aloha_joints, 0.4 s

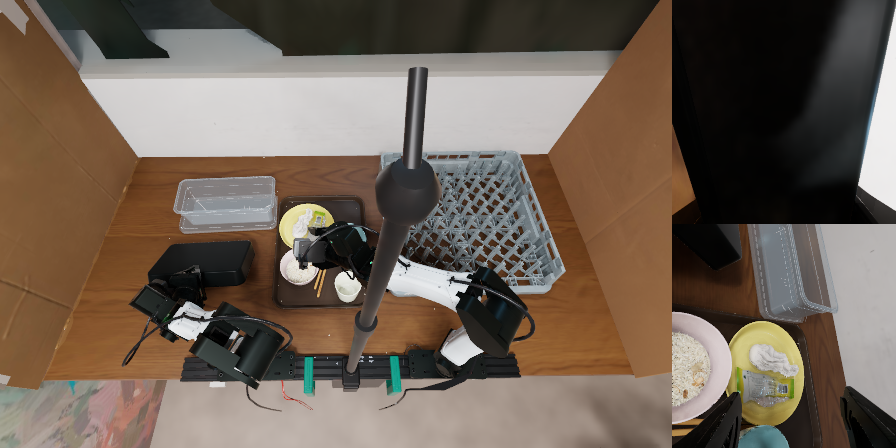R joints 53 89 54 5 5 -53, 293 104 198, 59 63 -50, 70 -9 71, 56. L joints 62 69 24 -7 48 -49, 228 425 123, 85 5 -52, 52 3 85, 43. Camera -140 43 1006, 51 0 -86, -1 -100 0
[1.080, 1.197, 0.424, -0.123, 0.841, -0.850, 0.47, 0.932, 1.552, 0.942, 0.079, 0.083, -0.918, 0.61]

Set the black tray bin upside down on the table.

[1.099, 1.304, 0.361, 0.061, 0.912, -0.825, 0.00, 1.030, 1.495, 0.922, -0.163, 0.226, -0.524, 0.62]
